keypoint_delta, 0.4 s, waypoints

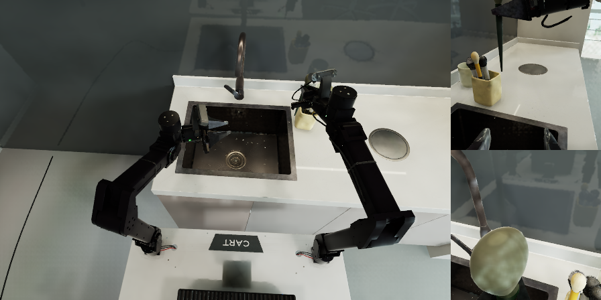R 268 597 597, -27 24 93, 96 1 27, 13. L 0 669 485, 98 1 19, 19 -3 -98, 40. Camera 912, 0 86 51, 100 0 0

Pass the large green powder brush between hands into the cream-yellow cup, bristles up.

R537510564575501517551500499 L500500500501500495499500504
